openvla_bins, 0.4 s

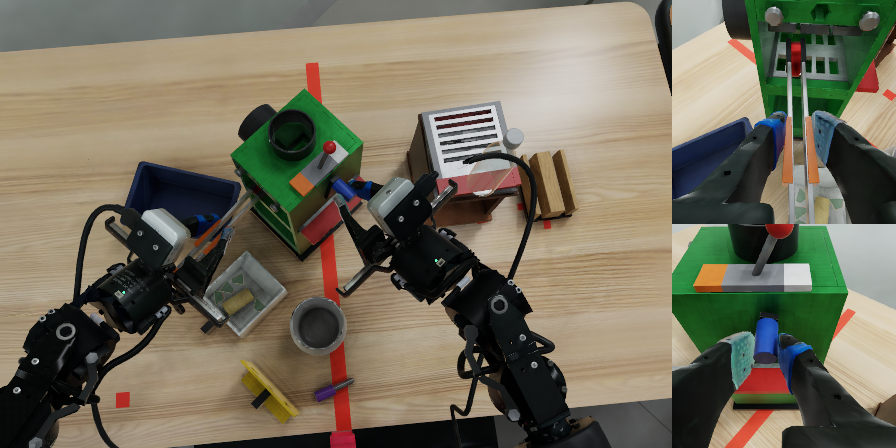R 11 -34 646, -67 -58 47, 71 -68 18, 14. L -130 4 660, 58 -56 59, 77 62 -17, 16. Camera 813, 0 -26 -96

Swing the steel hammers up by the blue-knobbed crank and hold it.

126 129 127 128 128 125 25 115 155 120 114 116 132 0
